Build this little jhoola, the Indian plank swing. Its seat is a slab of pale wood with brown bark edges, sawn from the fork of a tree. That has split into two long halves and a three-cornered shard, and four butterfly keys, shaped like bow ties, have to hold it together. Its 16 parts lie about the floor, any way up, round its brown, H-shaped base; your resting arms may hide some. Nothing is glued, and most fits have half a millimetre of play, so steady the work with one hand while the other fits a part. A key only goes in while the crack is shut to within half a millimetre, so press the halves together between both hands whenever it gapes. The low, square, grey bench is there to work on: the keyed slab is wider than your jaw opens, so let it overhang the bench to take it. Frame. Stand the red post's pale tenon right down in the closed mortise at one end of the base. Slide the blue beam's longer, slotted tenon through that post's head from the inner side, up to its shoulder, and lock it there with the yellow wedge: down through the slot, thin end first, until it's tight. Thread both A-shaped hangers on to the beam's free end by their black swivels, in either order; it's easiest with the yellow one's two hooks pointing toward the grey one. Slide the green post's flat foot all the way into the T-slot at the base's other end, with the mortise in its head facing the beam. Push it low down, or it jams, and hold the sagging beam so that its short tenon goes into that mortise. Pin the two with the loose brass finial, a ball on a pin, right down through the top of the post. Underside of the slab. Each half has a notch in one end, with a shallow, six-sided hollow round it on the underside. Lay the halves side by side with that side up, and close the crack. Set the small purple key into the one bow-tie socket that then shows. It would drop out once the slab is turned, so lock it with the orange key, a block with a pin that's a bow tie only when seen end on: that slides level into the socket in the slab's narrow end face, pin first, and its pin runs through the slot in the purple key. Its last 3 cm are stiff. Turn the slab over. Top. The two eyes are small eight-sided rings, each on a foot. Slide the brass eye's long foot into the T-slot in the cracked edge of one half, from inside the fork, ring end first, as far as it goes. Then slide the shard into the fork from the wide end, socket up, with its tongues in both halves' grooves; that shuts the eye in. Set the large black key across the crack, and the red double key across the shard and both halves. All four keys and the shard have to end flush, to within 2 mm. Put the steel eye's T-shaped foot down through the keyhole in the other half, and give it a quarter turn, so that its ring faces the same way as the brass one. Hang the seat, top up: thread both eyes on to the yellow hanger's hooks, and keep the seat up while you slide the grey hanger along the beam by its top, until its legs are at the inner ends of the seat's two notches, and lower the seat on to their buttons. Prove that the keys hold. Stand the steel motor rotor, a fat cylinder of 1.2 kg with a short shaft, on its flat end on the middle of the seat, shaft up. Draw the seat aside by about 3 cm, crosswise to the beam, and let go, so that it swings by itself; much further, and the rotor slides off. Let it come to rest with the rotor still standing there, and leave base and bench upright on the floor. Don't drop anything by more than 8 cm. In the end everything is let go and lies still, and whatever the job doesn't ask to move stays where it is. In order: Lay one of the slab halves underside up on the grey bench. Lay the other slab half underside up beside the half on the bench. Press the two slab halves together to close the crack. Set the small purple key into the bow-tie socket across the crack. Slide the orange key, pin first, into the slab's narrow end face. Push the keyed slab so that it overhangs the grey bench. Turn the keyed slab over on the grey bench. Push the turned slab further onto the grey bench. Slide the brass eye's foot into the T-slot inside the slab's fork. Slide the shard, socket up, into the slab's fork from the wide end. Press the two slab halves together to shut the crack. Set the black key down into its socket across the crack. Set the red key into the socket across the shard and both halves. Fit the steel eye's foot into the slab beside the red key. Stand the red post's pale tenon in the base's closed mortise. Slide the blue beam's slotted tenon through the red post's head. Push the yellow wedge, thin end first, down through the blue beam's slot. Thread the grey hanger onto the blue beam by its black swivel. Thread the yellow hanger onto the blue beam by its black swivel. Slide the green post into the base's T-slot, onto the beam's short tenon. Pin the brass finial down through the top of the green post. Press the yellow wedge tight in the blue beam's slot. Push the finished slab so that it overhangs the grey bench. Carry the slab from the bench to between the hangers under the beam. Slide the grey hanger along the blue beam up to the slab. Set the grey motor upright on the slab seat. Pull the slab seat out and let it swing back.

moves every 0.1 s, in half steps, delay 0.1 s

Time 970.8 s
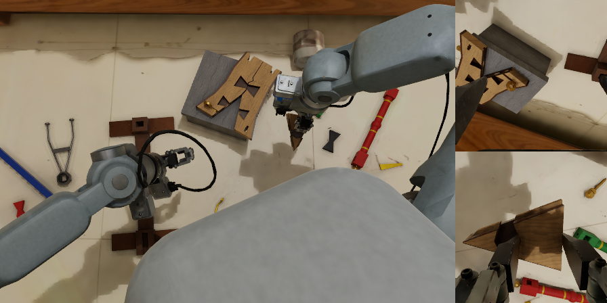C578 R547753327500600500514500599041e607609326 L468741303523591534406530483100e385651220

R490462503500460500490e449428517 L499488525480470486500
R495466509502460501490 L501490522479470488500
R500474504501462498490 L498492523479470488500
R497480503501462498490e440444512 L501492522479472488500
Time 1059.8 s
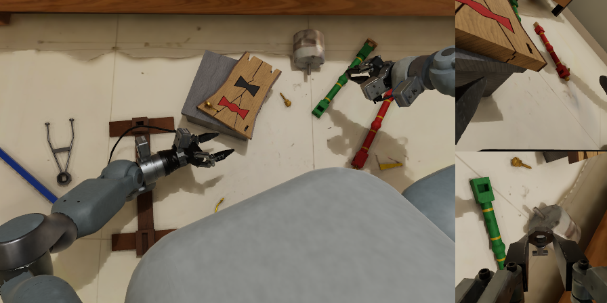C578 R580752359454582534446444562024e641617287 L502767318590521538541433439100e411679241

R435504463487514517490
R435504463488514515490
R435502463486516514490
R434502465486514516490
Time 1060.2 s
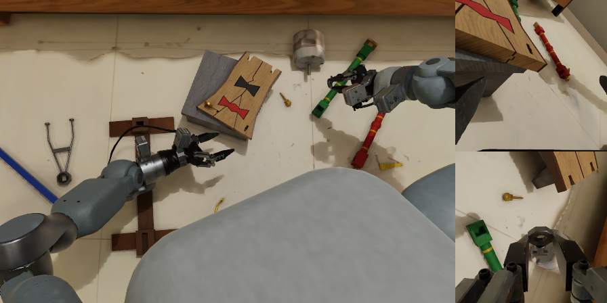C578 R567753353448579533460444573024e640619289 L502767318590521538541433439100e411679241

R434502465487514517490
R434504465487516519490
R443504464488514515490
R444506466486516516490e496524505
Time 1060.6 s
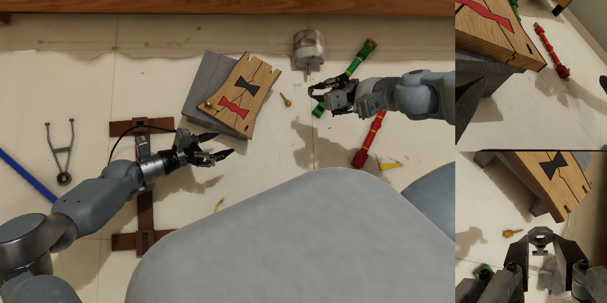C578 R554753347442575532476447581024e638621292 L502767318590521538541433439101e411679241

R439506464484520520490e494530504
R457506473488514515490
R459508472488514515490
R449506477484520520490
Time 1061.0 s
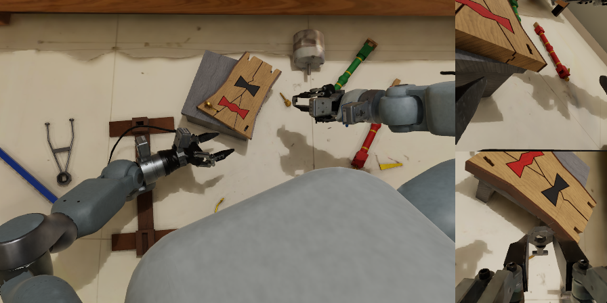C578 R544753342438571533493453588024e637626294 L502767318590521538541433439101e411679241

R438510466480522525490
R442512466482522525490
R451514467483522523490
R454516470481522523490
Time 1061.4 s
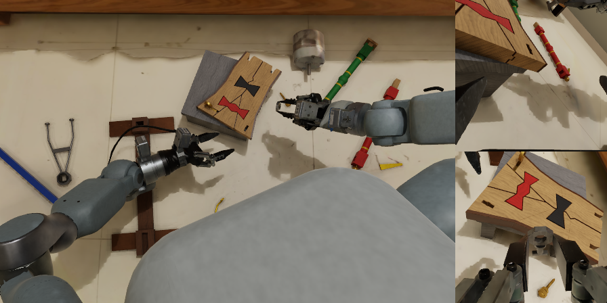C578 R532754338432564536515464592024e634633297 L502767318590521538541433439101e411679241

R455516472481522523490
R455516472481522523490
R474512479489512513490
R477510483490510509490e494528493
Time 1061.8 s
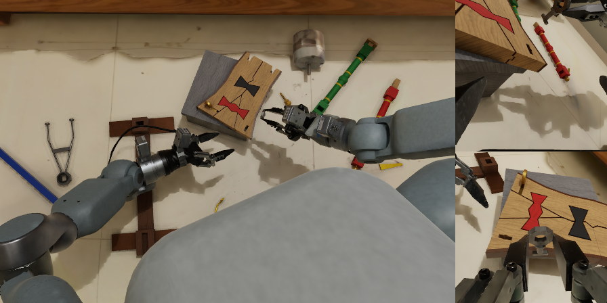C578 R523757333428557539534480592024e631641299 L502767318590521538541433439101e411679241

R477508487489516513490e492532493
R468508482490514515490
R485508488495508509490
R489506494495506507490
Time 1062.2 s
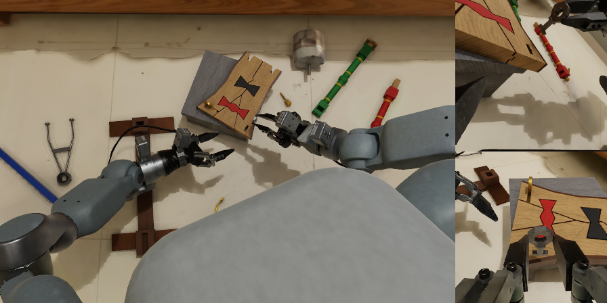C578 R518758330427553542543489589024e629646298 L502767318590521538541433439101e411679241

R488504493493508506490
R484504492493508506490
R485502490495506507490
R486502493495506507490
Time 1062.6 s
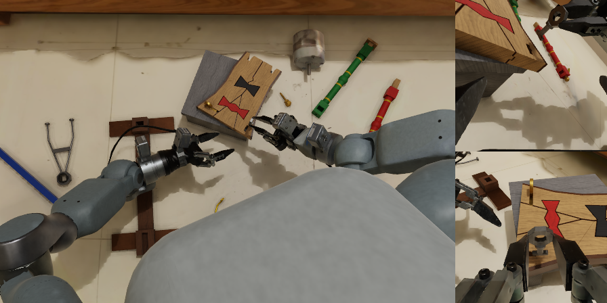C578 R515759329427552544549495587024e627649298 L502767318590521538541433439101e411679241

R488504493495506507490
R489504494495506507490
R493504495
R499502497
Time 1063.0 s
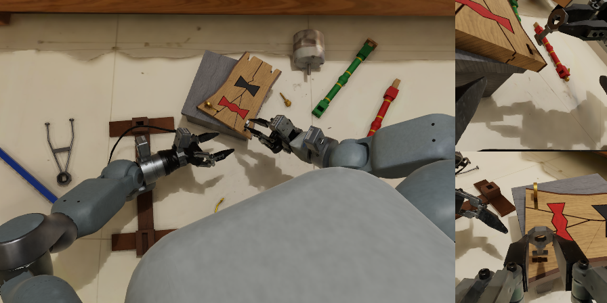C578 R513759328426550545552500585024e626652298 L502767318590521538541433439101e411679241

hold
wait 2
R502506501
R502512501
R500510500
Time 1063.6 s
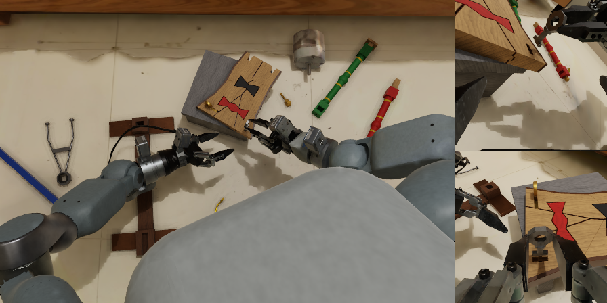C578 R513760328426550546553500585024e626653298 L502767318590521538541433439101e411679241

R499510497501498498490
R499512497
R499512497
R501508498
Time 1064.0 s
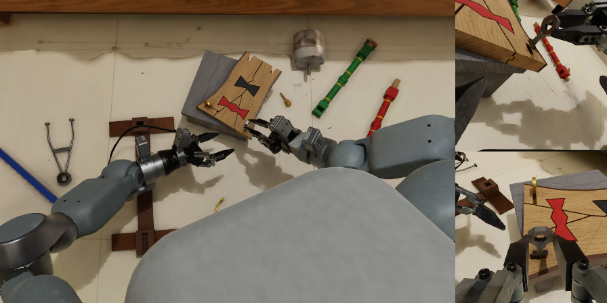C578 R513762329426550546553500585024e625654298 L502767318590521538541433439101e411679241

R500506496
R500504496
R498504493
R500504494
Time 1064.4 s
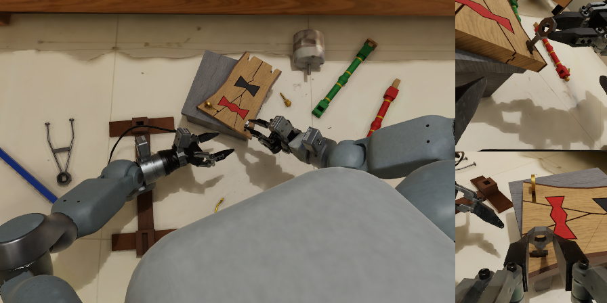C578 R513763329426550546553499585024e625654298 L502767318590521538541433439101e411679241

R500504494
R500504496
R500504496
R501504496
R502504494
R502504494
R503504493
R503504493
R500506496
R499508497e502508490
R500500500
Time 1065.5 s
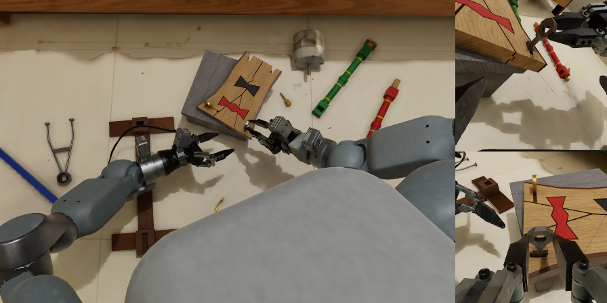C578 R513763328426549546552499585024e625655298 L502767318590521538541433439101e411679241

R500500500
R497496503
R499496504
R499496504
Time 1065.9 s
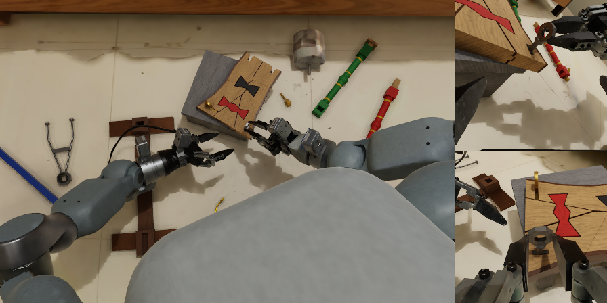C578 R513764328426550545552499586024e625655297 L502767318590521538541433439101e411679241

R499498504
R499500504501500503490
R499502504
R501506503
R501508503
R499510502
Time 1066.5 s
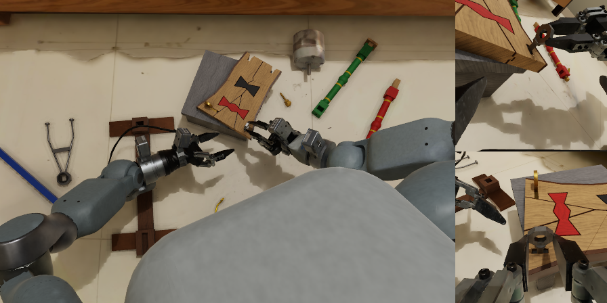C578 R513765328426550545552500586024e625656297 L502767318590521538541433439101e411679241

R499512502
R501514503
R502508501
Re503506491
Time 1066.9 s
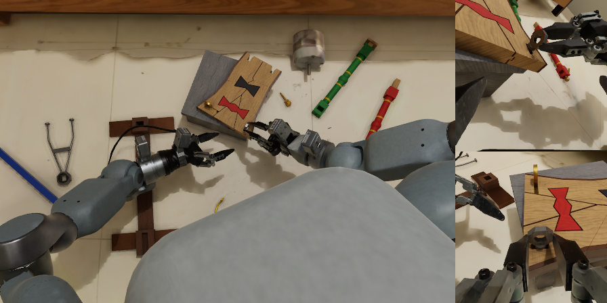C578 R513767328426549545552500586024e624658297 L502767318590521538541433439101e411679241

Re503504491
hold
hold
hold
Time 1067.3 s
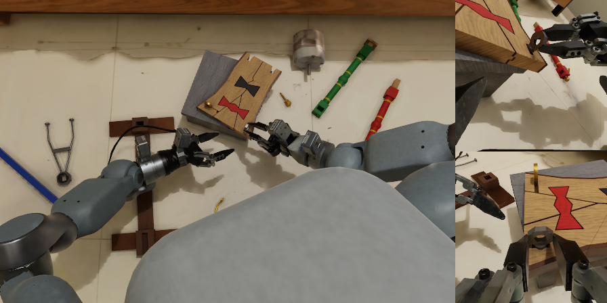C578 R513768328426549545552500586024e624658296 L502767318590521538541433439101e411679241

R501502503
R501504503
R499502502500486500490
R499502502500472500490
R504502506500464500490
R506502507502464501490
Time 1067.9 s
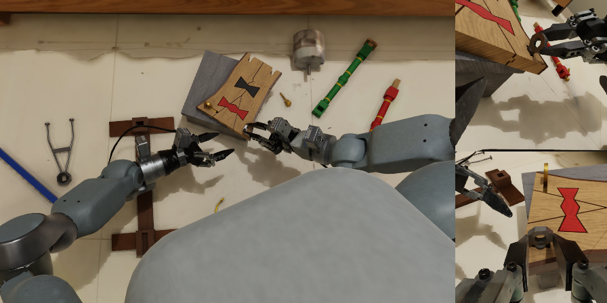C578 R512768327420549534539501592024e624657297 L502767318590521538541433439101e411679241

R505502508503464499490
R505502508501464496490e497496507
R505502508501464496490e495500507
R505502510501466496490
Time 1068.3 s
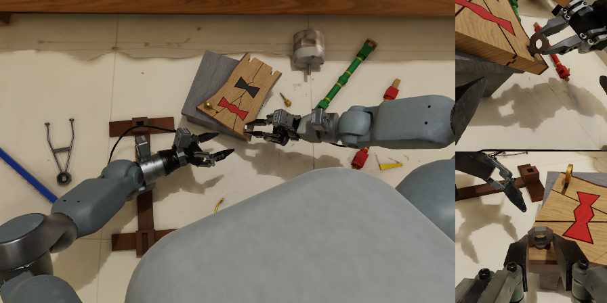C578 R512768327414549511513500599024e623655301 L502767318590521538541433439101e411679241

R501502509502466494490
R501502509501464492490
R501502509502466488490
R500502511505466487490
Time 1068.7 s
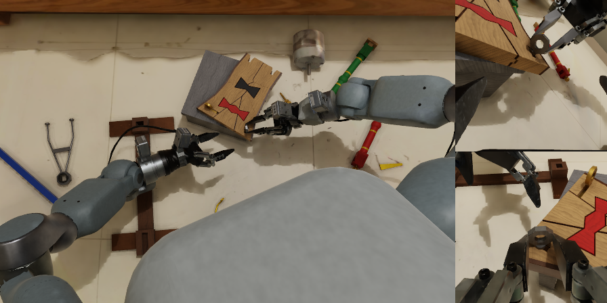C578 R513768326416553488487501599024e619655305 L502767318590521538541433439101e411679241

R501502509505466487490
R503502510505466487490e473506522
R503504510507466486490e473506522
R502504511507468486490
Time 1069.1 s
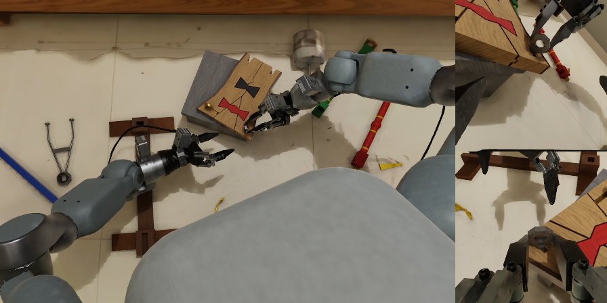C578 R513768326427561469461500592024e614655310 L502767318590521538541433439101e411679241

R500502511507468486490
R500502511509468486490
R501502509511466489490
R501502509511466489490
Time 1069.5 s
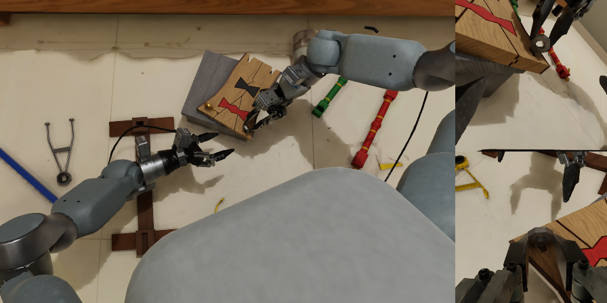C578 R513768326442569456440500580024e607655316 L502767318590521538541433439101e411679241

R500502511511466489490
R501502509511466489490
R501502509512466492490
R500502504511466493490e462508516
